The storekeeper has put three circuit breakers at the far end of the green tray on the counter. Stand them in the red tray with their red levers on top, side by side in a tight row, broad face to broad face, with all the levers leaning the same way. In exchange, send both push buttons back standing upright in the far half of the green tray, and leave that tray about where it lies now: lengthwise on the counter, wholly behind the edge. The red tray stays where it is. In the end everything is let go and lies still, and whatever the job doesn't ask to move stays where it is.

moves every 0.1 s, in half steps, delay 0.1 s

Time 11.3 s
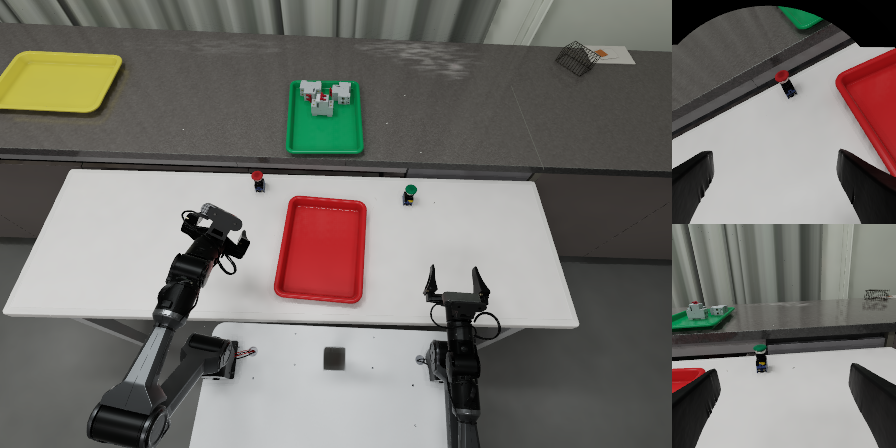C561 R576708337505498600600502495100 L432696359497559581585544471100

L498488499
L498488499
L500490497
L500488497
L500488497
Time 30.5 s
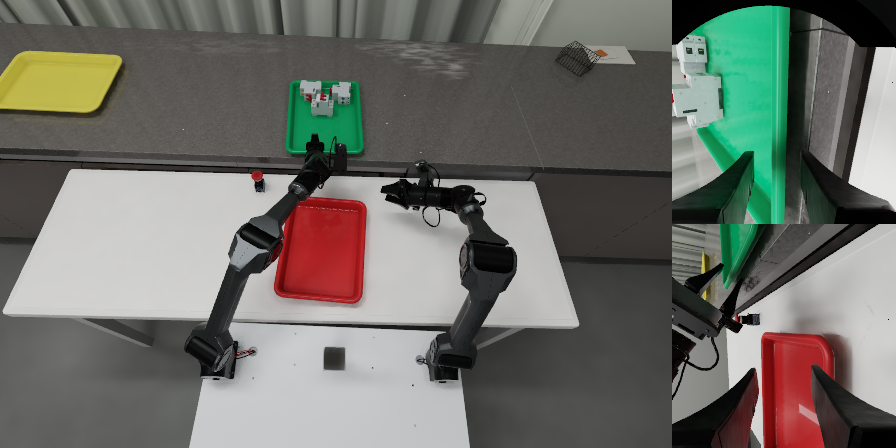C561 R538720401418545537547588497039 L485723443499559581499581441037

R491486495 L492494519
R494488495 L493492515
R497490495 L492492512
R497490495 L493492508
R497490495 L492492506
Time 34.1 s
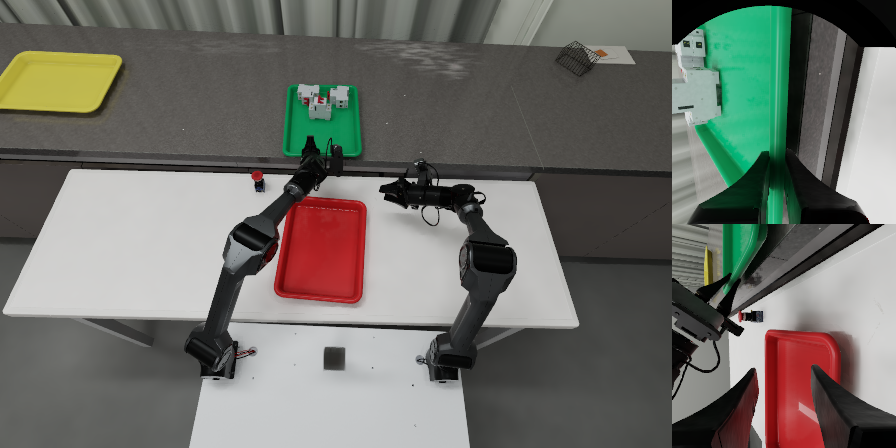C561 R537719400418544536547588499039 L482722437498560580500580440012

L505490439
L505496433
L507496448
L508496454
L507498458
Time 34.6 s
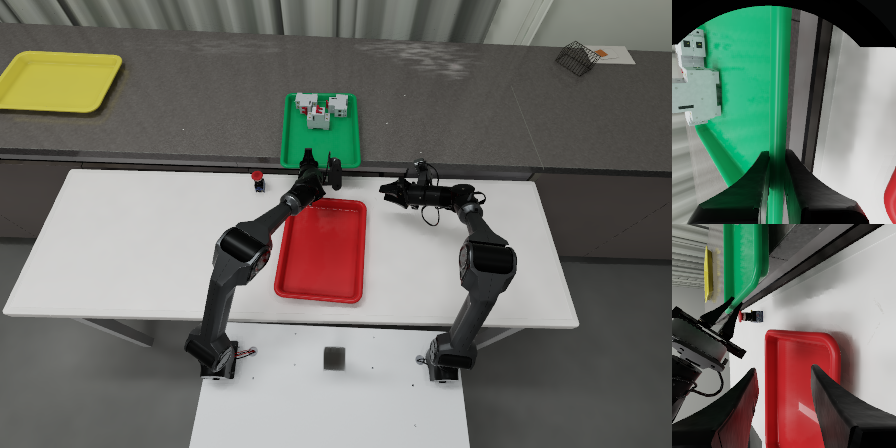C561 R537719400418544536547588499039 L481723425498559581501581441012

L505500460
L506500463
L506500471
L505500475
L504500477
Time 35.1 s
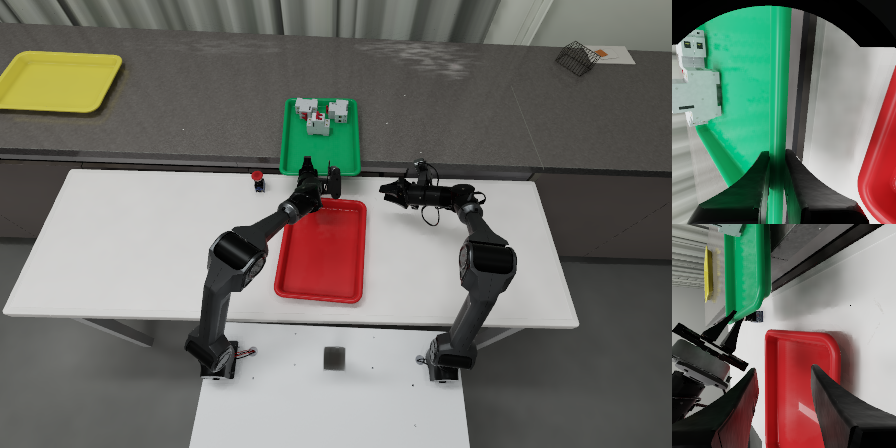C561 R537719400418544536547588499039 L481723420499558581500581442011

L504502477
L504502474499500502490
L502504476
L504502480
L505504485
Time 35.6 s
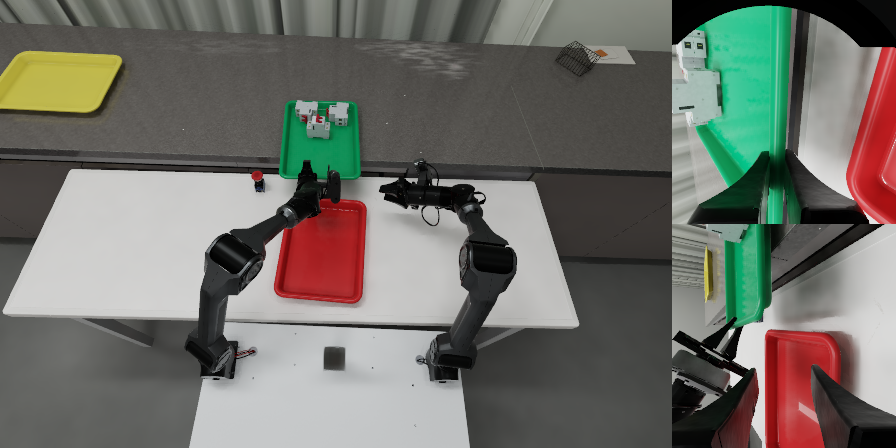C561 R537719400418544536547588499039 L481723417500558581500581442011

L503504490
L503504490
L503504490
L505502491
L504502493
L504502493
L504504493
L504502493
L504502493
L505502491
L504502493
L504502493
L502506473
L501508456
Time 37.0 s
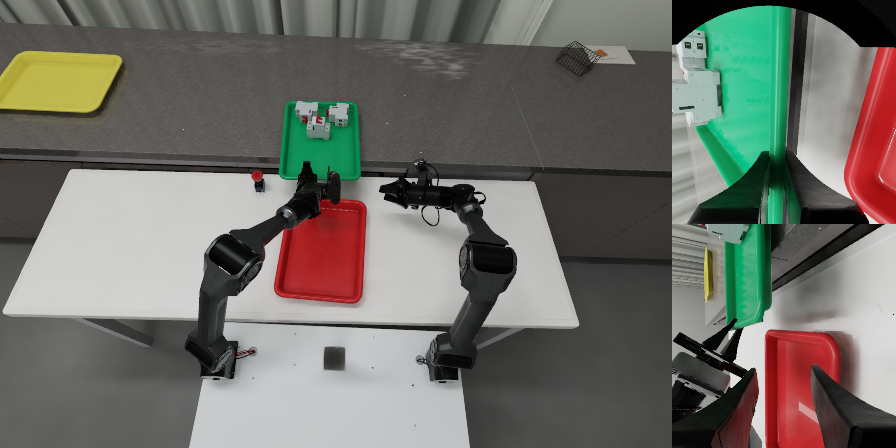C561 R537719400418544536547588499039 L481723416500558581500581442011

L499510436
L499512425
L497514421
L494514421
L490516423499494504490
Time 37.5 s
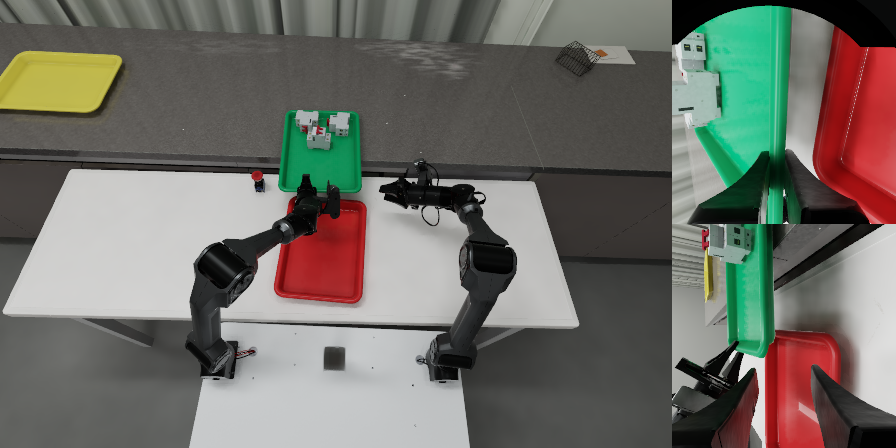C561 R537719400418544536547588499039 L481724402503558581499581442012

L489516427499494504490
L486516446500492506490
L485518453500490506490
L483518459499490507490
L479520460499490507490
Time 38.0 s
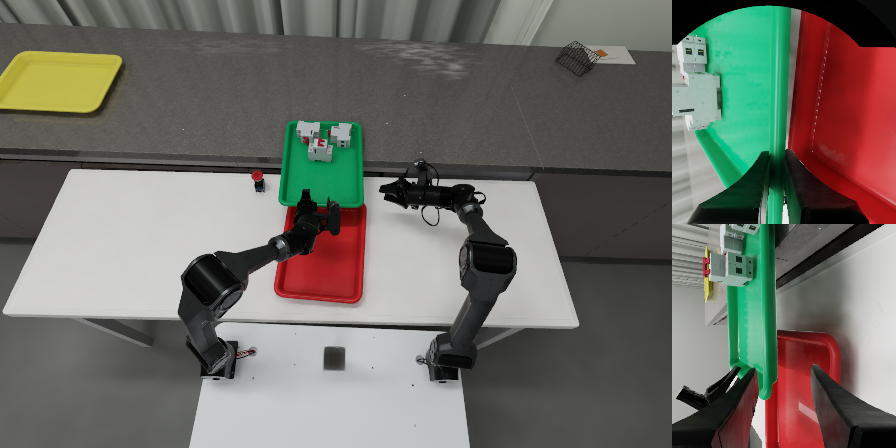C561 R537719400418544536547588499039 L482724390505558581499582442011

L477520465499490507490
L478520473499488507490
L479520479501488508490
L477520480501488508490
L476520479501488508490
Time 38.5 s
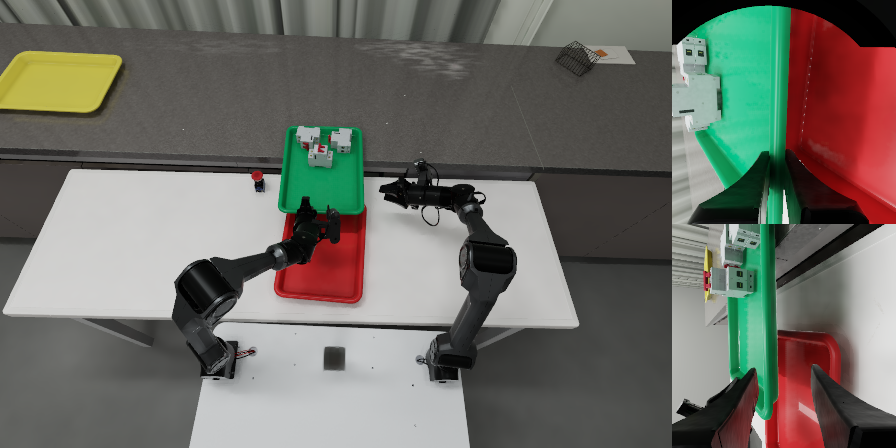C561 R537719400418544536547588499039 L482724386506558581499582442011

L476520479499488510490
L476520479499488510490
L476520485499488510490
L475520492499486510490
L475520495499486510490
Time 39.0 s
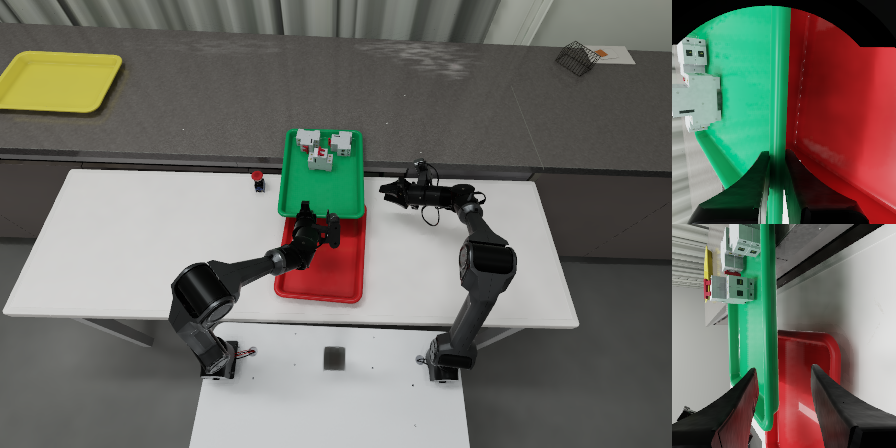C561 R537719400418544536547588499039 L483724383506558581499582442011

L474520496499488510490
L474520496499488510490
L474520496499488510490
L474520496499488510490
L474520496499488510490
L474520496499486510490
L476518498499488510490
L476516500501488508490
L475516502501490508490
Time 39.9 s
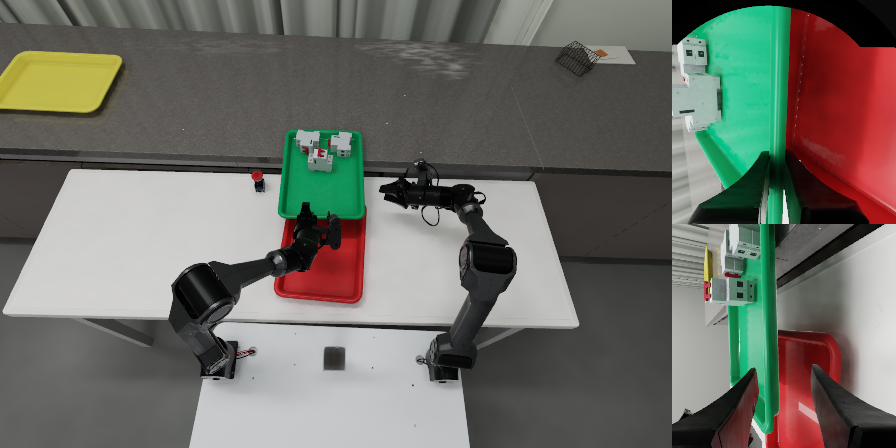C561 R537719400418544536547588499039 L483724382506557582500582442011

L473518503501490508490
L473516503499490510490
L475516505498490509490
L475516505499490510490
R479502506502502501500 L475516505499490510490
R458504512 L475516505499490510490
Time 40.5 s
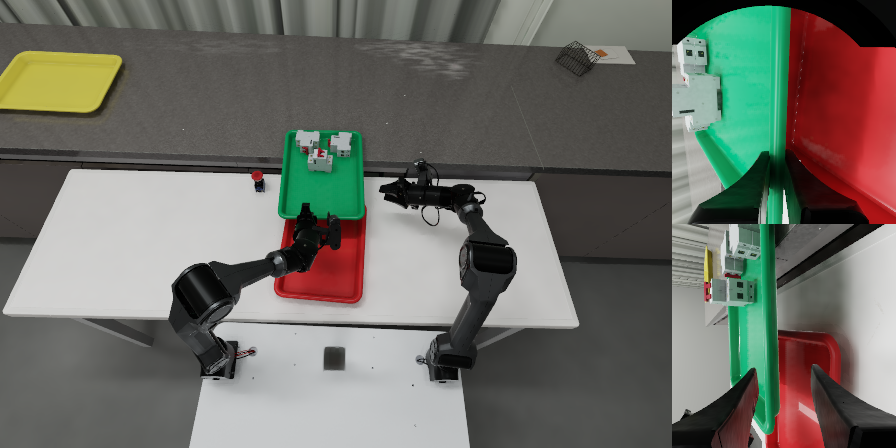C561 R536719400417544536547588499039 L483724382506557582500582443011

R442508519503504500500 L475516505499490510490
R444512523503506500500 L475516505499490510490
R459514523503508500500 L476514503499490507490
R470516522500508500500 L476512503499492507490
R478518523 L479510503499494507490
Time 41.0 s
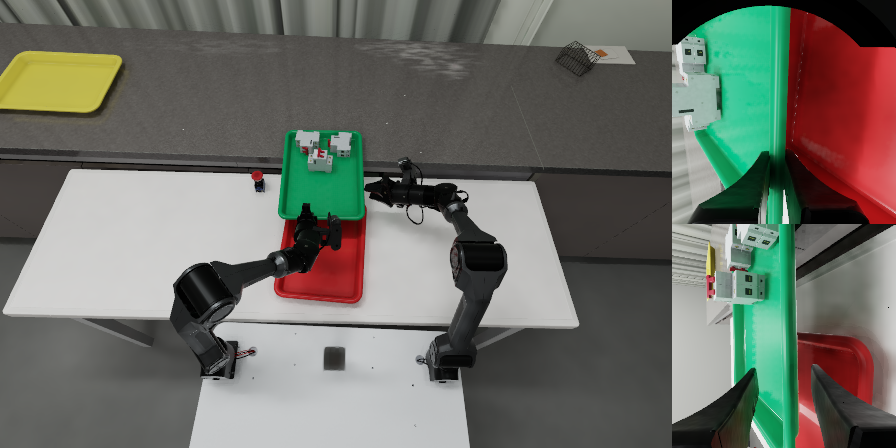C561 R524719402417543537546589500039 L483725382504557582500582443012

R482518521 L479510503499494507490
R490514518 L479508503499494507490
R490512515 L480508501499494507490
R493512515 L482508503499494507490
R490514515 L482508503500494506490
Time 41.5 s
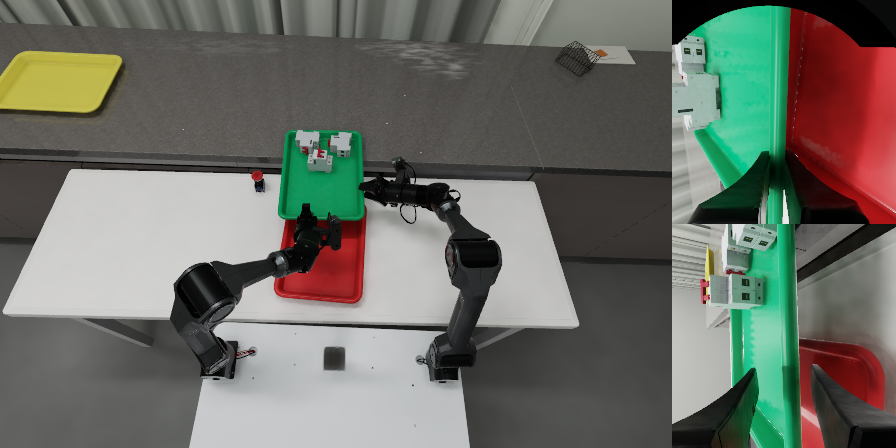C561 R522721404418543537546589500039 L483725382504557582500582443012

R490514515 L482508503500494506490
R491512516 L482508503500494506490
R497508513 L482508503499494504490
R501506511 L482508503499494504490
R503504508 L482508503500494506490
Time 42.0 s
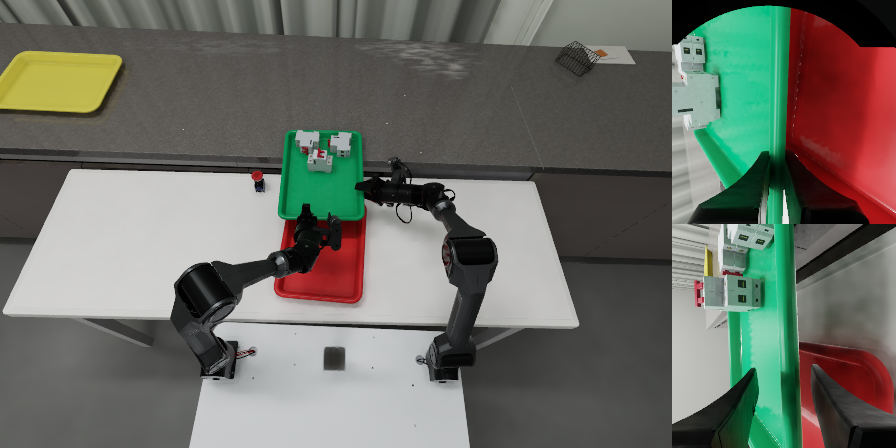C561 R519723405418543537546589499039 L483725382504557582500582443012

R503504508 L482508503500494506490
R503504508 L482508503499494504490
R503504508 L482508503499494504490
R503504508 L482508503500496506490
R503504505 L482508503500496506490
R502502504 L482508503499494504490
L480508504499494504490
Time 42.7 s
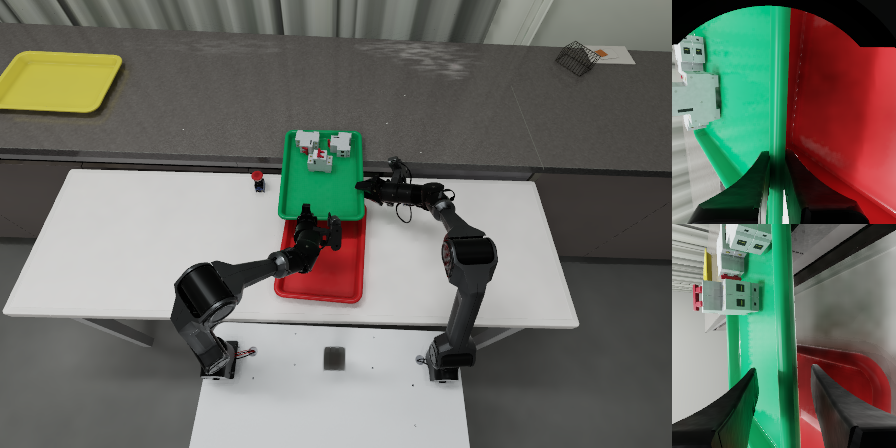C561 R520723406418543538547589499039 L483725382504557582500582443012

L480508504499496504490
L482508503500496506490
L482508503499494504490
R500500500501500498461 L482508503499494504490
R500500500501500498461 L482508503500496506490
R500500500500500500477 L480508504499496504490
R501500498500500500491 L482508503499494504490
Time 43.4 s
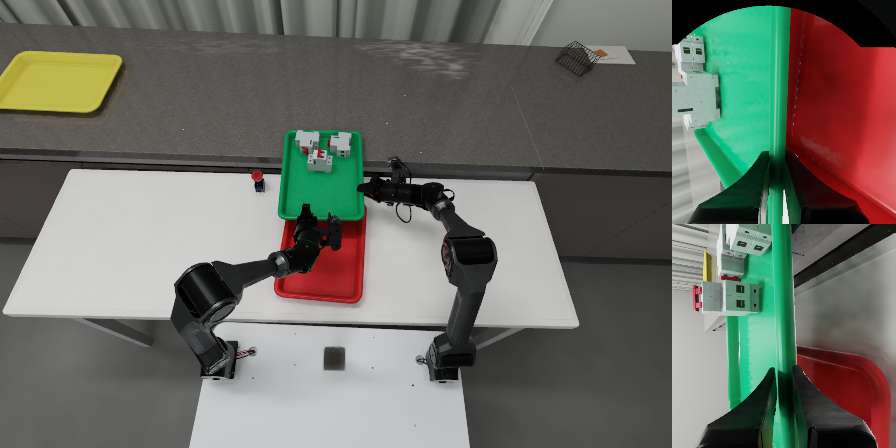C561 R520723406419543539547588500011 L482725382503557582500582443012

R501500498500500500491 L482508503499494504490
R501500498500500500491 L482508503499496504490
L482508503499496504490
L482508503499496504490
L482508503499496504490
L482508503499496504490
L482508503499496504490
L483506504499496504490
L485506503499496504490
L485506503499496504490
L486506501
L487506502
L486506501
L486506501
L486506501
L486506501
L486506501
L487506502
L487506502
L489504501
L489504501
L489504501
L490504502
L490504502
L490504502
L490504502
L490504502
L490504502
L490504502
L492504501
L492504501
L492504501
L492504501
L492504501500498503540
L493504502500498503540
L504498501500500500540
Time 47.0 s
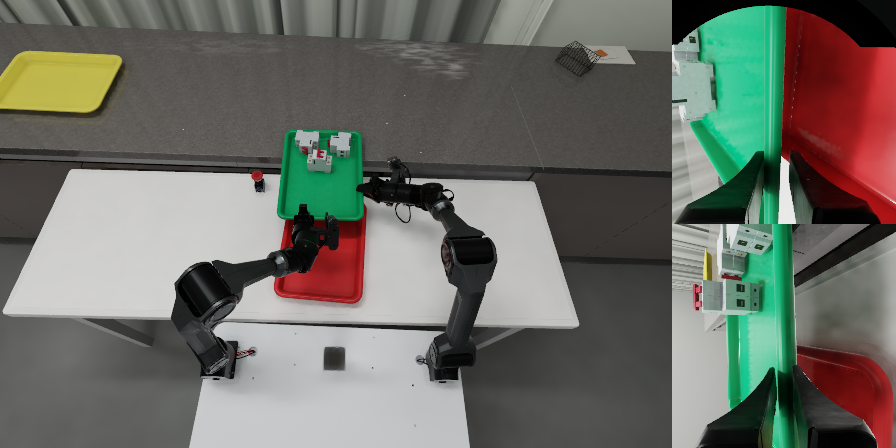C561 R519723406419543539547588500011 L474729382493559580500581441040

L541478501505512491528
L558472500506518490514
L560472501506520490505
L560470501506520490500
L560472501506520490500
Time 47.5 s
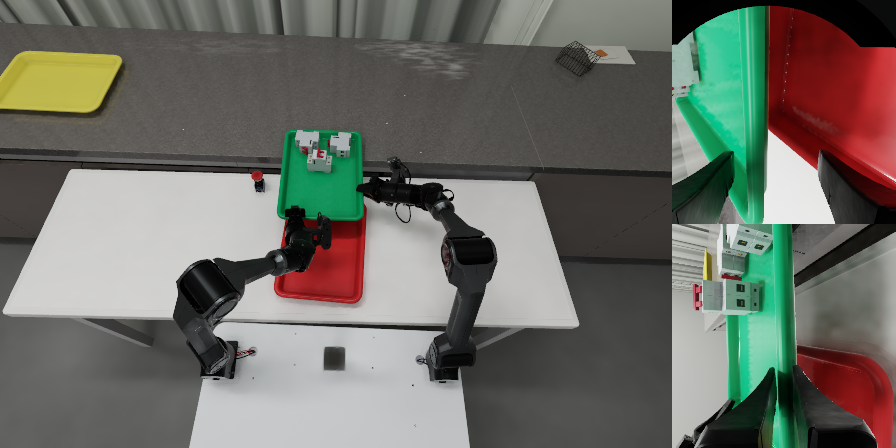C561 R519723406419543539547588500011 L472729382490560580501580440068

L561472500506520490500
L561472500506520490500
L561472500506520490500
L560462486506520490500
L562452471506520490500
L555440460505516488500
L546434453505512488500
L541428461504504483500
L543426471504500477500
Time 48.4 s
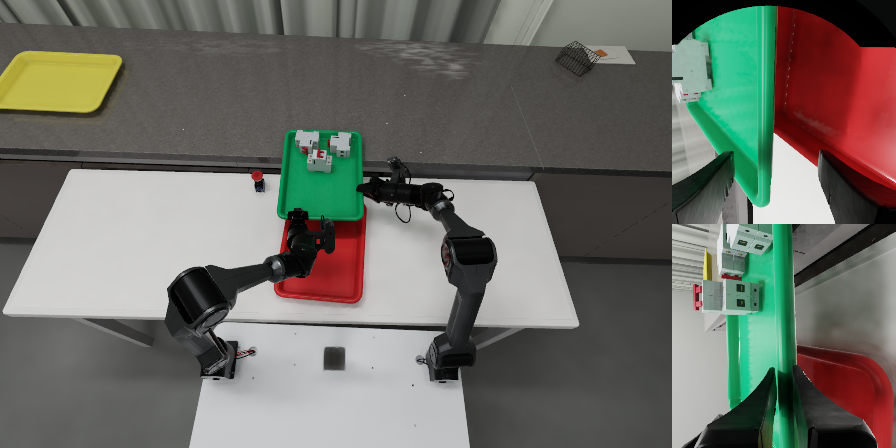C561 R519723406419543539547588500011 L475723376492559580502580441068

L546434489505498475500
L550440501505502475500
L547454504506508481500
L547462504507512485500
L544466504508514488500
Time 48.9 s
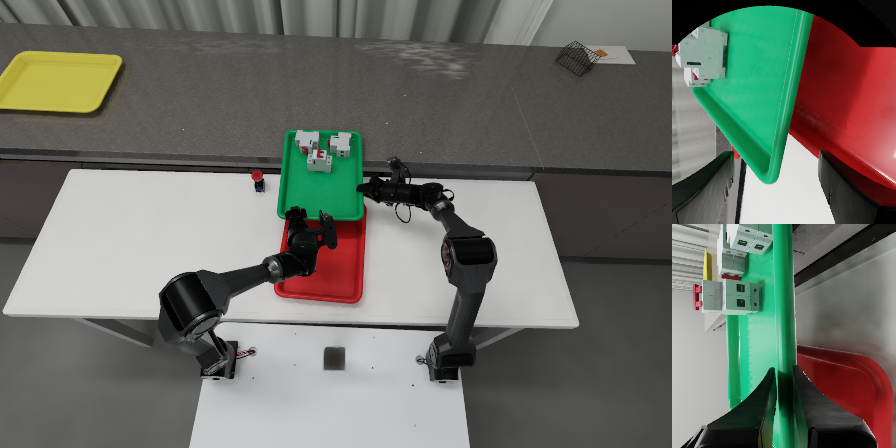C561 R519723406419543539547588500011 L475718374490561579513579440068

L544466504508514488500
L547466504509516489500
L547466504509516489500
L546466505509516489500
L547466504509516489500
L547466504509516489500
L549466505509516489500
L549466505509516489500
L549466505509516489500
L549466505508516488500
L500500500500500500500
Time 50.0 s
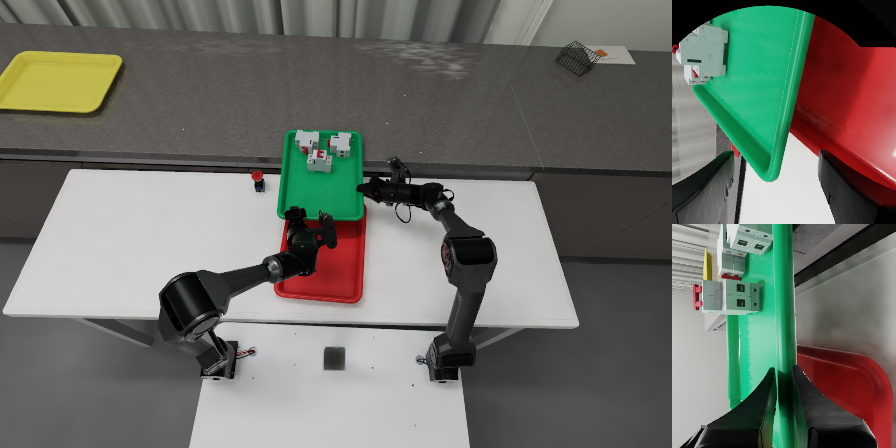C561 R519723406418543539547588500011 L475718374489561579513579440068

hold
L510496501
L529490504504510495500
L537488506505514494500
L537488506505514494500
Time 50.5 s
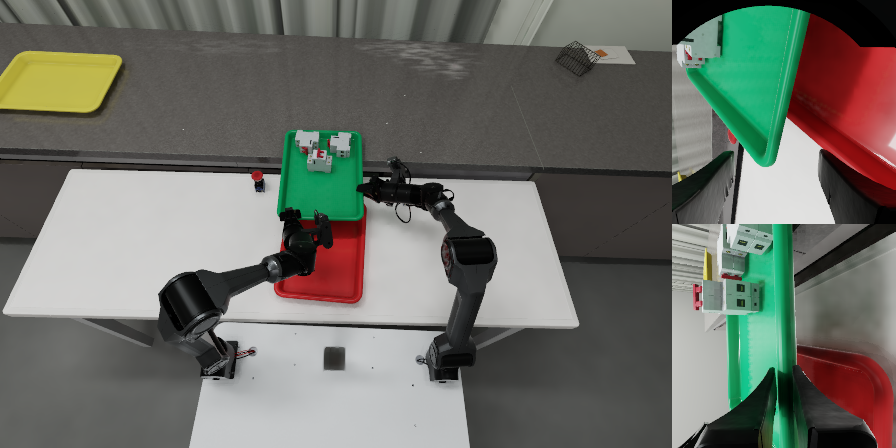C561 R519723406418543539547588500011 L471719373483562577515578440068

L537488506505514494500
L537468506504510495500
L537438503503504497500
L538424501501502498500
L540438503503506497500
L541460504505512494500
L544472507507516492500
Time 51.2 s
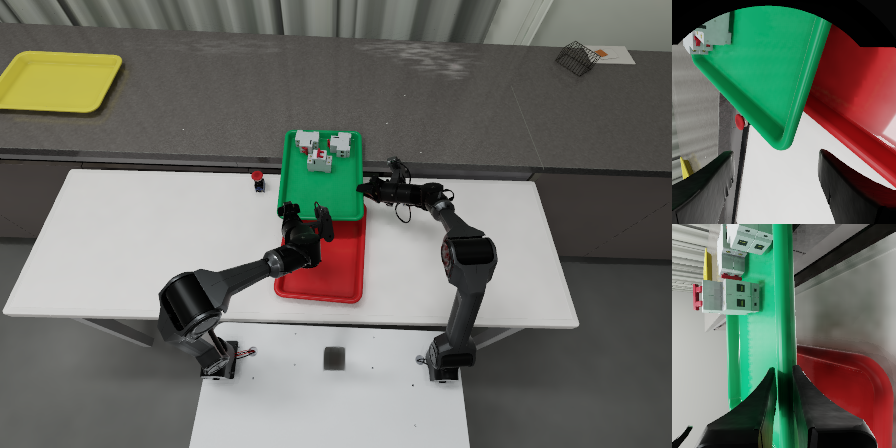C561 R519723406418543539547588500011 L469713372475564573516577438068

L547474509509516492500
L547474509509516492500
L546474511511516491500
L548474512511518491500
L548474512511518491500
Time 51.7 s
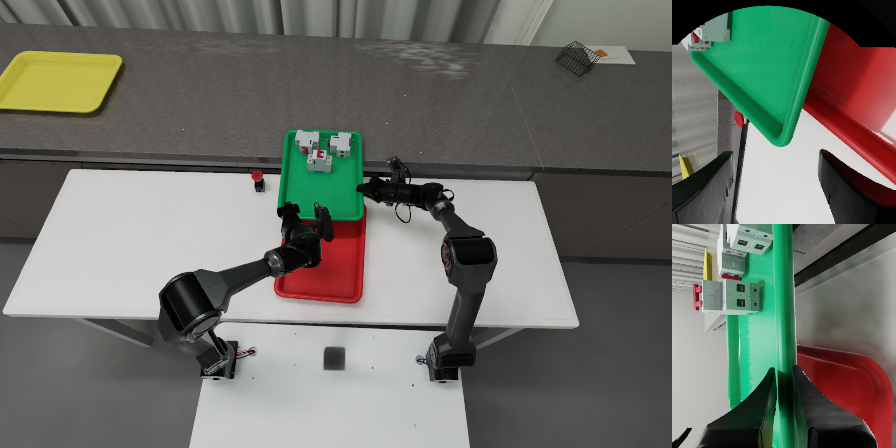C561 R519723406418543539547588500011 L469712372474564572516577438068

L548476512509518492500
L548474512509518492500
L548474512511518491500
L549474510511518491500
L548476512511518491500
L548476512511518491500
L500500500500500500500
hold
L509496502
L526490509505510497500
L533470510507512495500
L537438506504508495500
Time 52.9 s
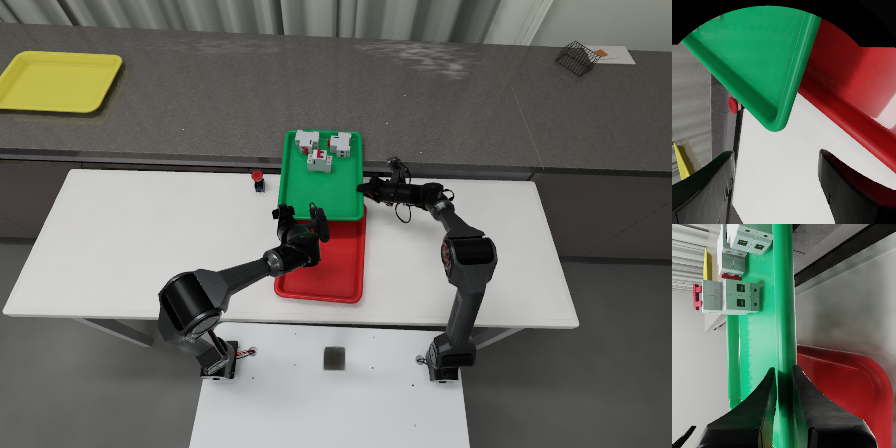C561 R519723406418543539547588500011 L465713370467566568518575436068

L538424501502506494500
L539436504505510494500
L538458509508512494500
L536470510509514492500
L536472513512514492500
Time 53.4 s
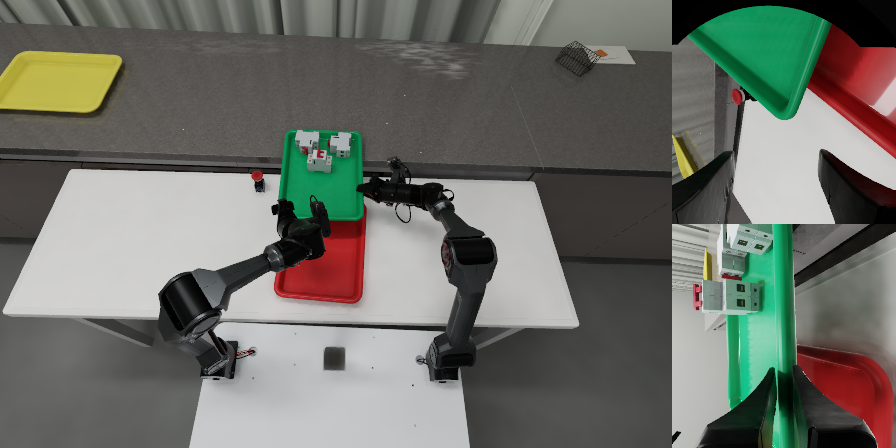C561 R519723406418543539547588500011 L465708369465568565520573434068

L536472513512514492500
L536472513512514492500
L536472513512514492500
L535472514512514492500
L536472513512514492500
L536472513512514492500
L535472514512514492500
L536472513512514492500
L536472513512514492500
L536472513512514492500
L500500500500500500500
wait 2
L503494503
L503492503
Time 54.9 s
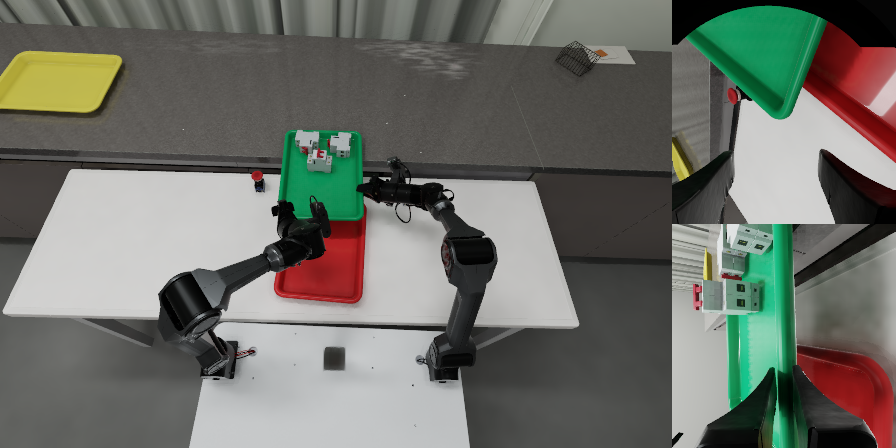C561 R519723406418543539547588500011 L465708368465569564521572434068

L513476503505508494500
L530442502510520482500
L540426503512526476500
L539438507513524479500
L535460512512518484500
L534478513509514487500
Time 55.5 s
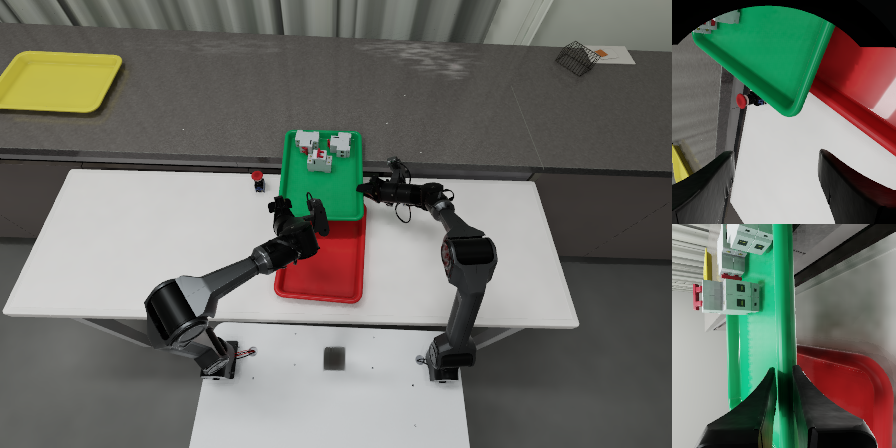C561 R519723406418543539547588500011 L465701367473570566521572433068

L532482515508512488500
L532482515509512489500
L532482515509512489500
L532482515509512489500
L531482516509512489500
L531482516509512489500
L531482516509512489500
L531482516509512489500
L532482515509512489500
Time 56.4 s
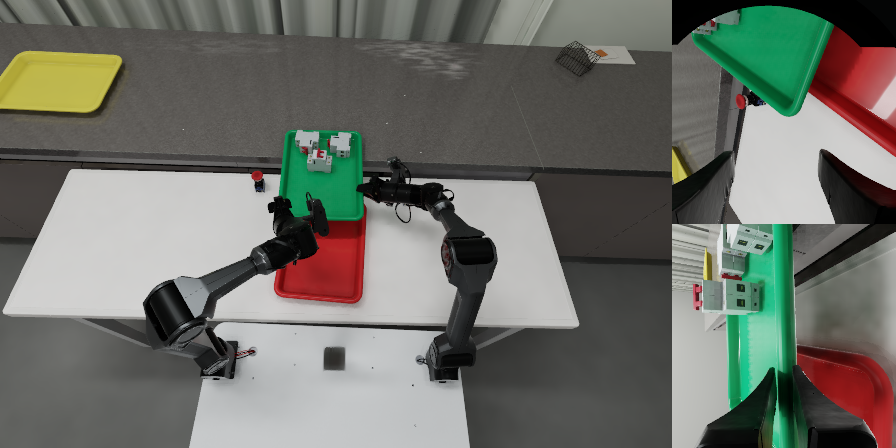C561 R519723406418543539547588500011 L466701367474570567522571433068

L528484513508512491500
L521488510508508494500
L516490509507506495500
L515492507505506497500
L515492507504506495500
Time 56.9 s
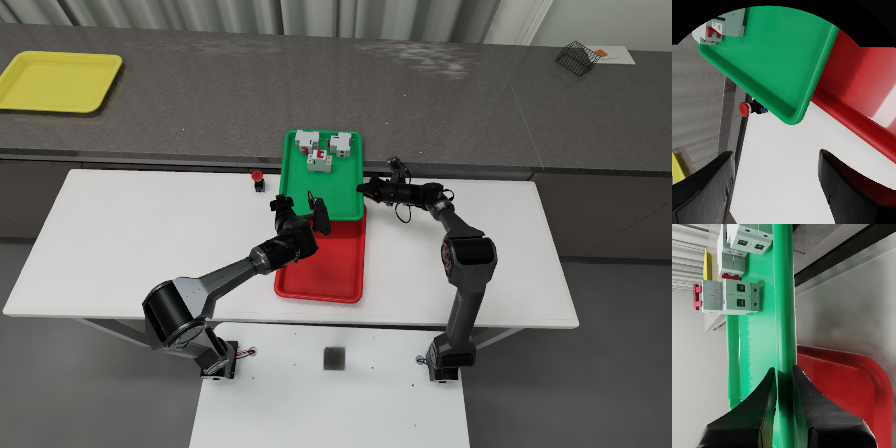C561 R519723406418543539547588500011 L468700368477570568521572434068

L515492507504506495500
L515492507505506497500
L515492507505506497500
L515492507504506495500
L515492507504506495500
L515492507505506497500
L515492507504506495500
L515492507504506495500
L520490514505502491500
L523490520505496485500
L528492532505490478500
L531498540504484471500
L536500547505480467500
L539500550504480464500
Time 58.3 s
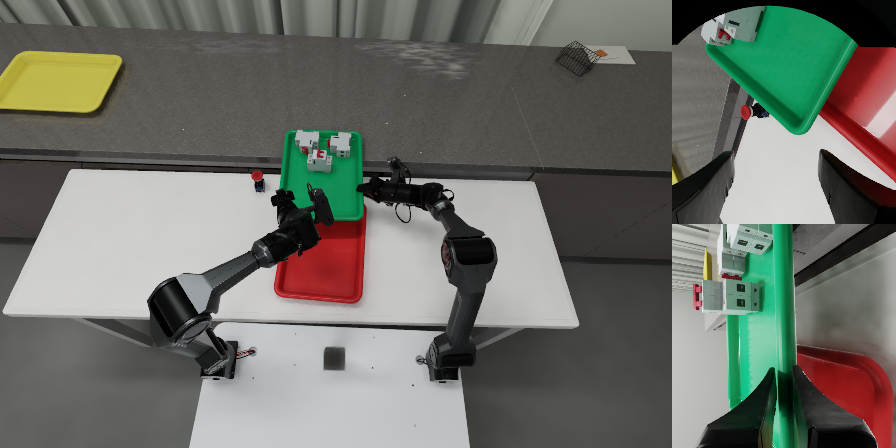C561 R519723406418543539547588500011 L470699373478571567536570438068

L538500551504480464500
L538500548503482466500
L533498541505486470500
L531496535505490473500
L529494530507492477500
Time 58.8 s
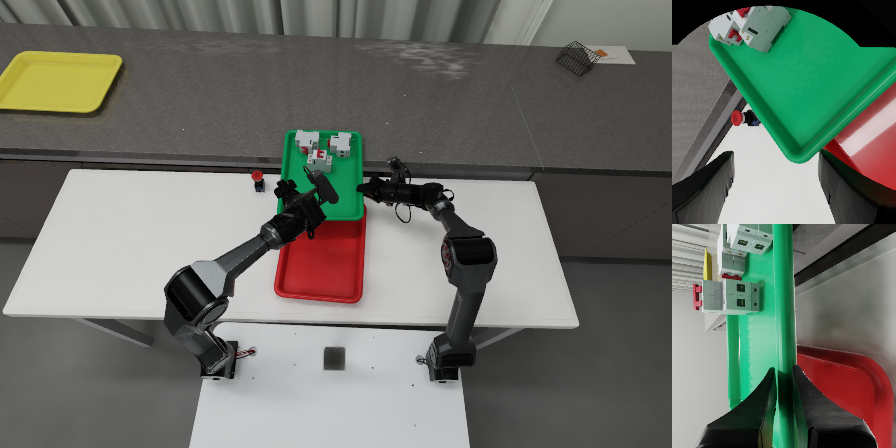C561 R519723406418543538547588500011 L474700380480574564556562445068

L528494529505494478500
L529494528507496480500
L526492522506498484500
L526490522507498482500
L524490524506498481500
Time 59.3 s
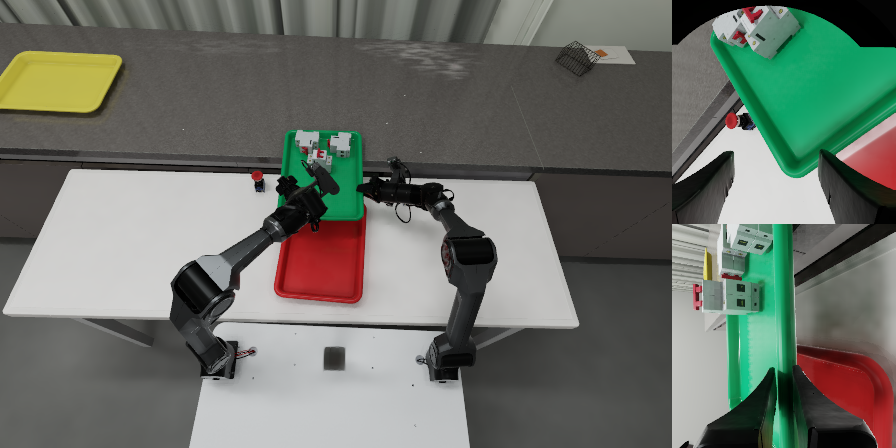C561 R519723406418543538547588500011 L475700383481575563563558449068

L523490522507498482500
L523490517507502485500
L524490512508504488500
L522490511506504490500
L521490510506504490500
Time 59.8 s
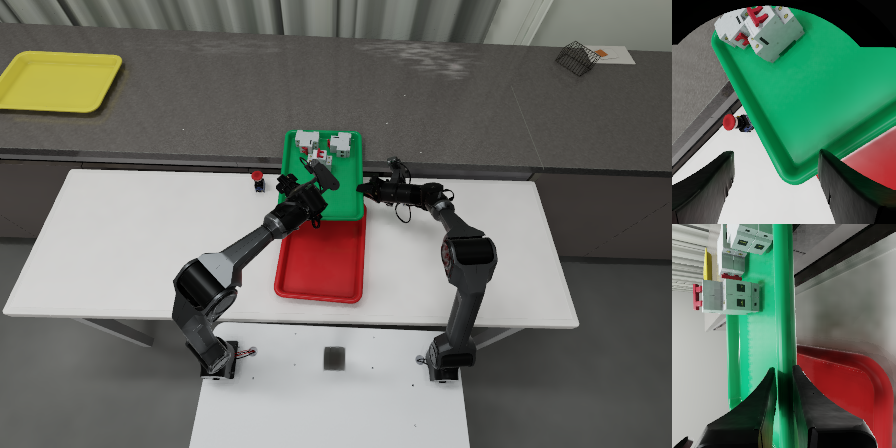C561 R519723406418543538547588500011 L476700385482576563567556451068

L521490510506504490500
L521488510506504490500
L521488510506504490500
L519488511508504491500
L519490511507504492500
L519490511507504492500
L519488511507506492500
L519488508508506491500
L518488510508506491500
L521488518507502485500
L523488525507498482500
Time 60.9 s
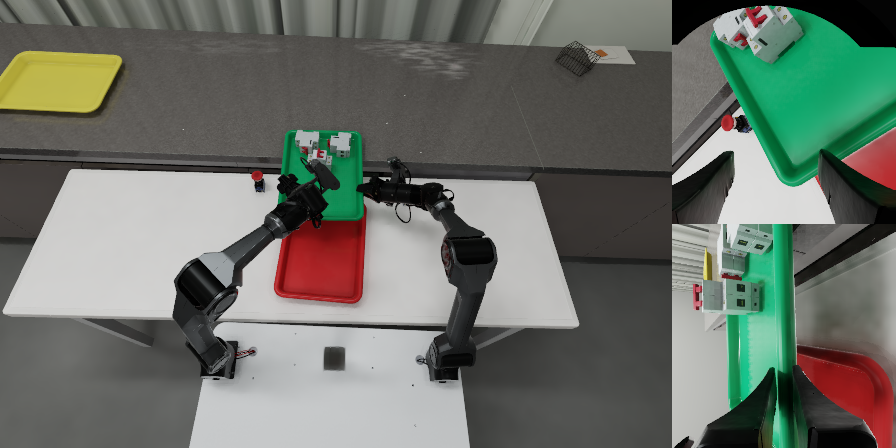C561 R519723406418543538547588500011 L476701385483576563567556451068

L530486536508492472500
L534488543508488470500
L533486539508490472500
L531486535509494474500
L529486530508496475500
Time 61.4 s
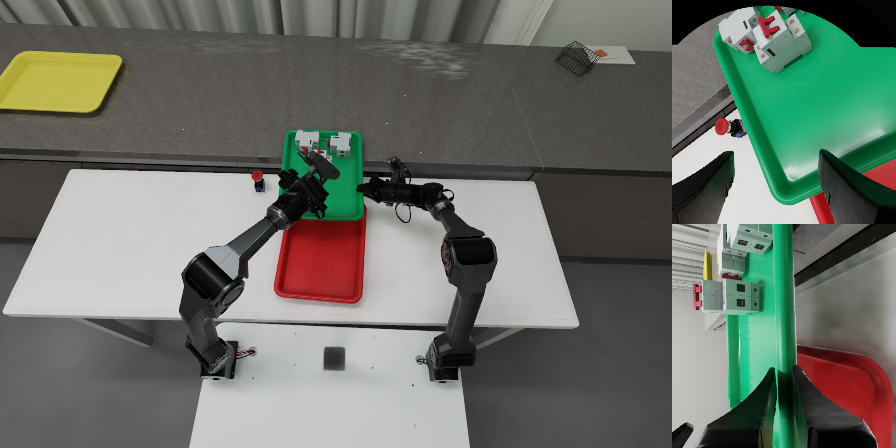C561 R519723406418543538547588500011 L478701390485577561577548458068

L528484529508496475500
L531482529510496477500
L527480523510500479500
L527480523510500479500
L528478526510500479500
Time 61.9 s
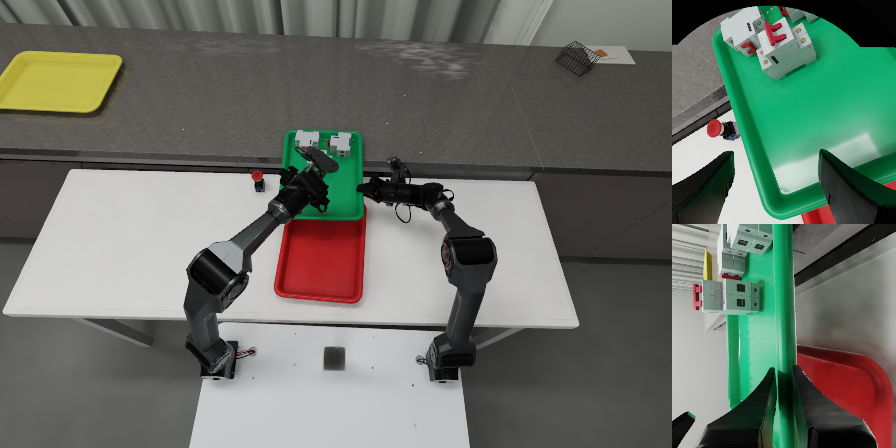C561 R519723406418543538547588500011 L479702393487579560582543463068

L529478525511500481500
L527478521510502482500
L525478514510502485500
L524476512510504485500
L524476512512504486500
